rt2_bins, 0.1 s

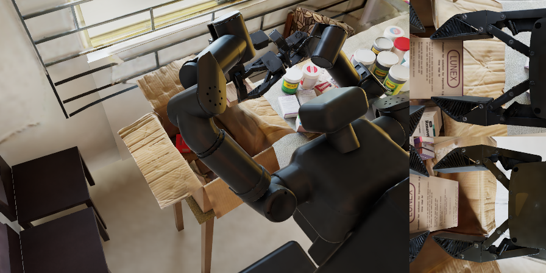R 412 29 294, 3 88 -48, 100 -4 0, 69. L 412 57 294, -1 -18 -98, -100 4 0, 90. Camera -267 562 1209, 51 -29 -81, -49 -87 1

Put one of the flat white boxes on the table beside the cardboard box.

0 127 120 128 128 128 129 118 128 135 128 129 128 128 28
